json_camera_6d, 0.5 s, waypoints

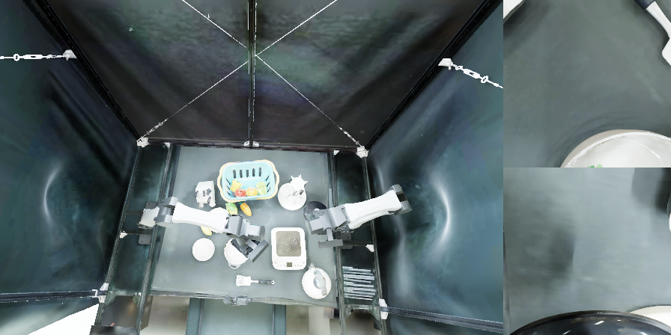R 293 197 1221, -2 20 98, -99 12 -5, 23. L -42 334 1208, 20 65 73, -69 62 -37, 30. Camera 1331, 0 -39 -92
{"right": {"position": [0.293, 0.197, 1.221], "rotation": [0.124, 0.973, -0.196, -0.992, 0.117, -0.049], "gripper": 0.023}, "left": {"position": [-0.042, 0.334, 1.208], "rotation": [0.693, 0.432, -0.577, -0.693, 0.620, -0.368], "gripper": 0.030}}

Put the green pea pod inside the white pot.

{"right": {"position": [0.292, 0.197, 1.222], "rotation": [0.125, 0.973, -0.196, -0.992, 0.117, -0.048], "gripper": 0.000}, "left": {"position": [-0.061, 0.367, 1.202], "rotation": [0.754, 0.335, -0.565, -0.601, 0.701, -0.385], "gripper": 0.000}}
